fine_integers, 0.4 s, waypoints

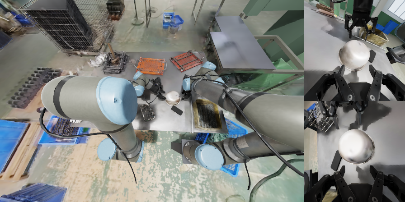R 441 -220 49, -25 35 -90, 93 -18 -33, 81. L 440 -64 50, -19 -76 -63, -93 -7 37, 82. Camera 66 6 753, 41 6 -91, 6 -100 -4
44065,-22025,4866,-21196,-16622,-230,8107,43973,-6416,4963,17998,-14077,4461,8163

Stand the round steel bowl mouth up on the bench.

43852,-21787,2674,-21276,-19664,-1264,8062,43731,-6682,3030,18160,-16730,5809,8116
